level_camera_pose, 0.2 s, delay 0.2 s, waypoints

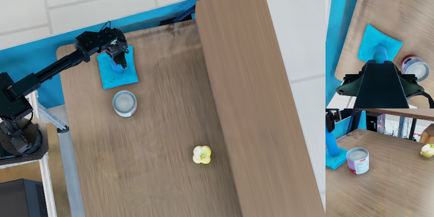R -124 1207 387, 0 100 0, 61 0 -79, 15. Camera 1318, 0 98 20, 100 0 0
R469802347500600500561500421015

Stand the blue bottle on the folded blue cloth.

R468804347499600500560501420000
